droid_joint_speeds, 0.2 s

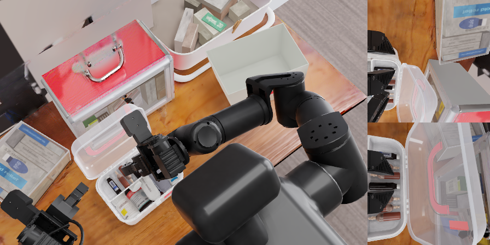R joints -44 -33 72 -125 -115 7 -84, 367 22 142, 41 21 -89, 3 -98 -22, 28. L joints 27 79 14 -138 137 23 44, 368 182 205, 40 -43 -81, 9 -86 50, 28. Camera -32 158 1305, 32 -25 -91, -62 -79 0

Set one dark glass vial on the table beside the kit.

[-0.05, -0.02, 0.21, 0.12, 0.10, -0.10, 0.18, 0.78, 0.00, 0.00, 0.00, 0.00, 0.00, 0.00, 0.00, 0.72]
